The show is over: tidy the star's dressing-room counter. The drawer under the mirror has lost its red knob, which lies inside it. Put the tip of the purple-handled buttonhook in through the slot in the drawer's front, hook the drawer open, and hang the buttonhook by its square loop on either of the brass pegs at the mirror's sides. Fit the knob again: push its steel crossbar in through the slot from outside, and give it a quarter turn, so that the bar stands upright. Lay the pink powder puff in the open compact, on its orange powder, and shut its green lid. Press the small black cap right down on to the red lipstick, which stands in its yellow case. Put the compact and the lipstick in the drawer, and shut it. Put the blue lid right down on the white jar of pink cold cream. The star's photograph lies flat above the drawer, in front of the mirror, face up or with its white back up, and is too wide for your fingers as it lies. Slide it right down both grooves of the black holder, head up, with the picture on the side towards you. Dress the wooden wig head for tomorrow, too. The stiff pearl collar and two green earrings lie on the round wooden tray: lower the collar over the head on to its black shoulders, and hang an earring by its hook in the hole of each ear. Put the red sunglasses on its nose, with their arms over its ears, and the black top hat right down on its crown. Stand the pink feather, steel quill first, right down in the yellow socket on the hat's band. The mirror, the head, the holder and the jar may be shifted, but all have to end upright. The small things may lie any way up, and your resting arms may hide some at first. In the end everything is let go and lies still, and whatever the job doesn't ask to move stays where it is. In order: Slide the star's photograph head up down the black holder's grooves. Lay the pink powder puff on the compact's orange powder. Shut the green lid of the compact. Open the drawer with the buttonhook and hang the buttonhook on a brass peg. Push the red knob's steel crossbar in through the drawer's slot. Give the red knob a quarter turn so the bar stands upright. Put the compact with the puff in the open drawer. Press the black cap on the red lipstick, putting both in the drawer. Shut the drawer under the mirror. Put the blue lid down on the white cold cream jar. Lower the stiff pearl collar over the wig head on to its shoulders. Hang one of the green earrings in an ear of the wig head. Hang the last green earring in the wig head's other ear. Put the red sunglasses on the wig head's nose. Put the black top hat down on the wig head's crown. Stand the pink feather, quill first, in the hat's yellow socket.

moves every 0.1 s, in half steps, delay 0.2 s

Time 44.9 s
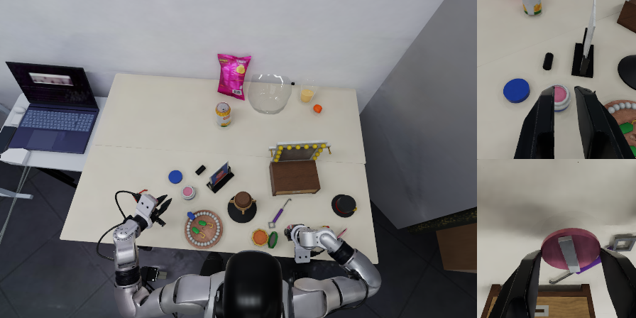C566 R552735282499597525400502491046e589687246 L445702305551542575582503443016e431695230

R471498553500476500490
R471504555498474498490
R469512541494470497490
R463512539496464496490
R451508536498458496490
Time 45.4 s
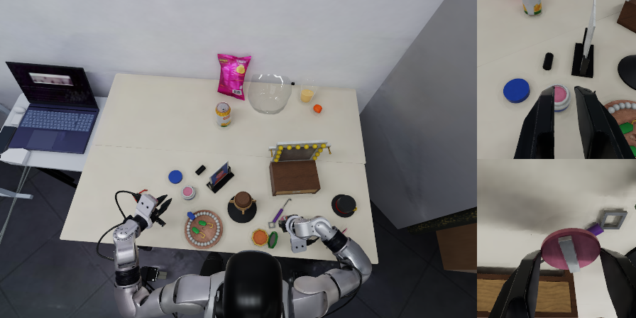C566 R546733290494596527402500479046e585689254 L445702305551542575582503443016e431695230

R452508528497458494490
R449506515497456494490
R448506507500456496490
R445506493500456496490
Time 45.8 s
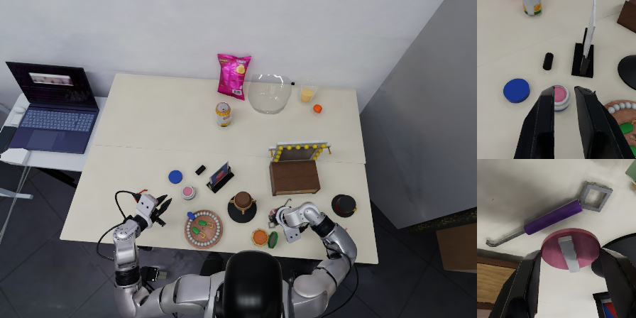C566 R536734296488596525411500455046e578691264 L445702305551542575582503443016e431695230

R442504485502456496490e467490531
R441502473502456496490e470486529
R447504467502460496490
R457504468500470498490
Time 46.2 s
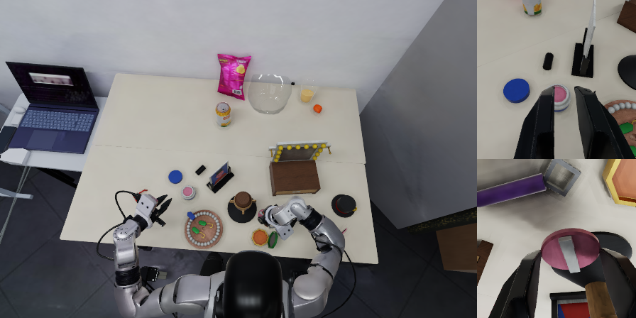C566 R526734295482596521426500433046e571691270 L445702305551542575582503443016e431695230

R469502471500478498490
R477500472502482498490
R475498470500484500490e493486509
R480498476502488500490e495484508
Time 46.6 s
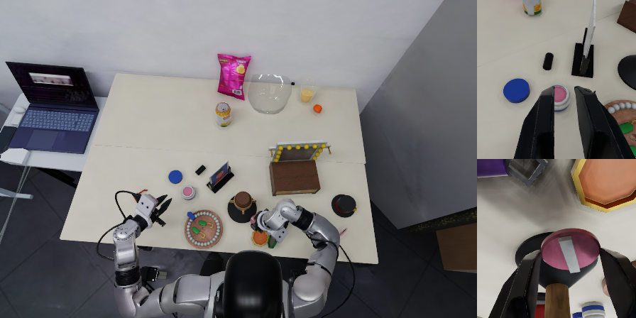C566 R519735289479596517438501421046e568690273 L445702305551542575582503443016e431695230

R484500479500490500490
R486502481498492500490
R487500485500492500490
R487498485500492500490
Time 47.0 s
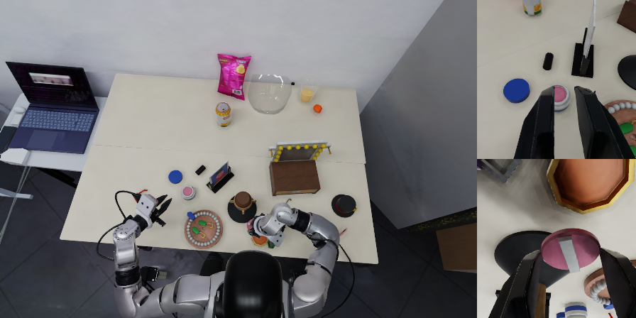C566 R516735285478596516443501418046e567689274 L445702305551542575582503443016e431695230

R487498485502492498490
R491498489502494498490
R493500495
hold
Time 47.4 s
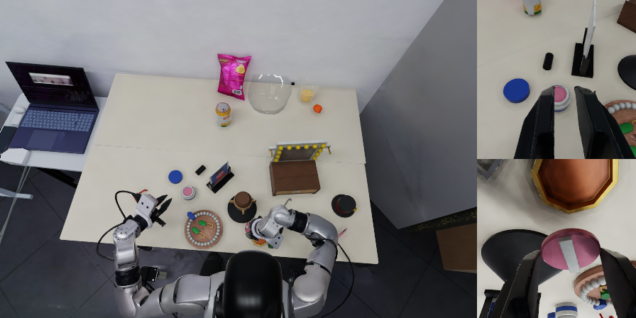C566 R514735283478596515447501415046e566689274 L445702305551542575582503443016e431695230

hold
hold
hold
hold
hold
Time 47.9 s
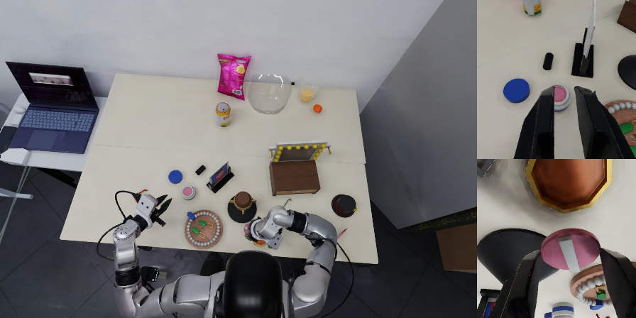C566 R514735282478596515448501415046e565689274 L445702305551542575582503443016e431695230

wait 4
R521506486
R536512477
R536512475500498502490
R524508482
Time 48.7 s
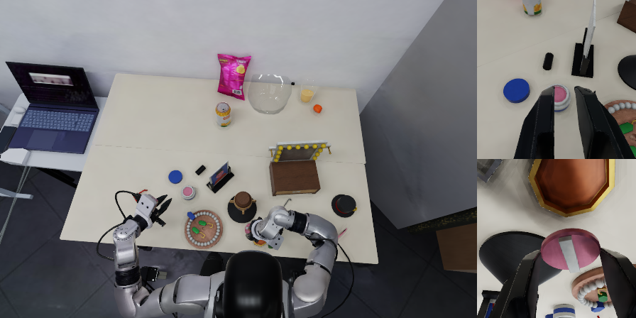C566 R516736281479597515447502415046e567689274 L445702305551542575582503443016e431695230

R521508484
R521510486
R517508486
R509510491
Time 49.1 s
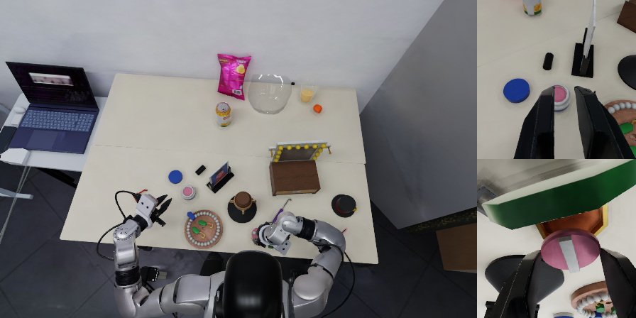C566 R522738278478596515448502415046e572692269 L445702305550542575582503443016e431695230

R506512495
R502512498e508498495
R500514498e506496495
R500516496
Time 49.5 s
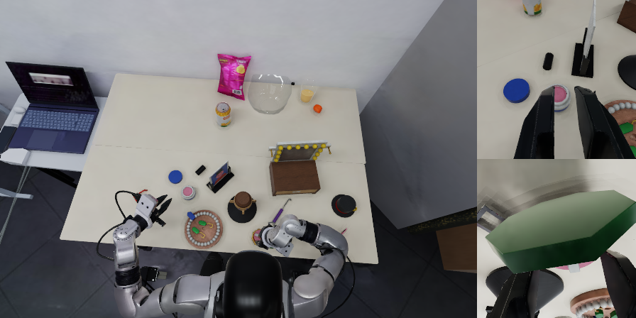C566 R523740277478596516448502415046e574693267 L445702305550542575582503443016e431695230

R499516494
R499510494
R500506496
R500504496498500502514
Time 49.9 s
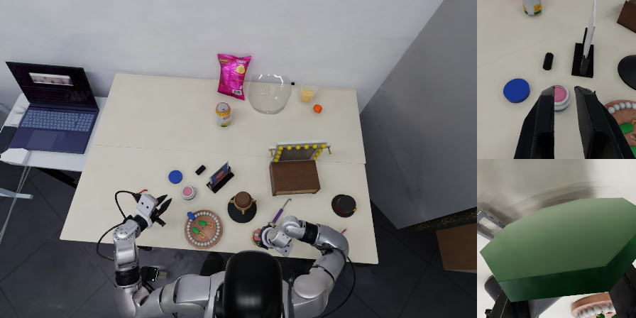C566 R523742277478596516448502415046e574693267 L445702305550542575582503443016e431695230

R501504494498500502510
R502502496498500500508
R504502498
R502502496
